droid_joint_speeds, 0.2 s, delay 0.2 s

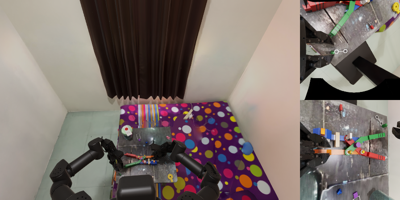R joints -45 -46 64 -97 -10 30 57, 437 -102 39, -3 50 -87, 100 5 0, 16. L joints -53 49 -72 -91 4 0 -87, 328 161 71, -47 -31 -83, -76 62 20, 28. Camera -40 -46 1335, 65 -2 -76, 0 -100 2

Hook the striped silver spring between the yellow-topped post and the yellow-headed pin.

[0.00, 0.00, 0.00, 0.00, 0.00, 0.00, 0.00, 1.00, 0.00, 0.01, 0.00, 0.01, 0.02, 0.03, 0.00, 0.74]
